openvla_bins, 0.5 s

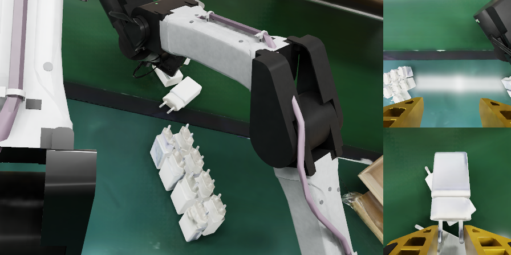R -36 -148 914, 24 -11 96, 82 56 -14, 21. L -165 -169 560, -21 9 97, 96 21 19, 47. Camera 704, 27 -55 -79

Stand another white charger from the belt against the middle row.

154 132 91 82 91 160 0 128 128 128 128 128 128 132
